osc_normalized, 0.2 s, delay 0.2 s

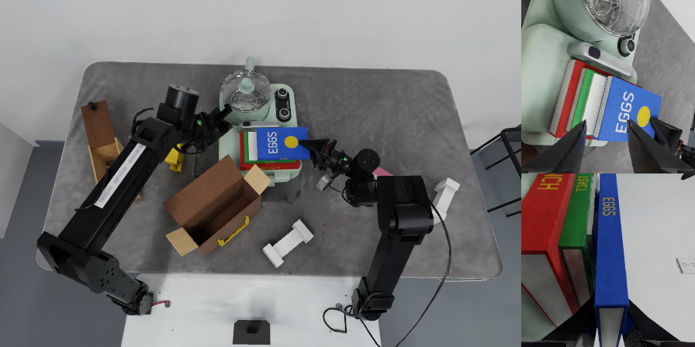R 435 -133 147, 45 89 -1, 1 0 100, 15. L 409 83 255, 48 -49 -73, 29 -69 66, 28. Camera 4 11 941, 39 -3 -92, 2 -100 4

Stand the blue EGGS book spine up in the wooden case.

[0.020, 0.068, 0.329, 0.030, 0.158, -0.101, 1.00, -0.089, 0.111, 0.041, -0.183, -0.129, 0.264, 0.33]
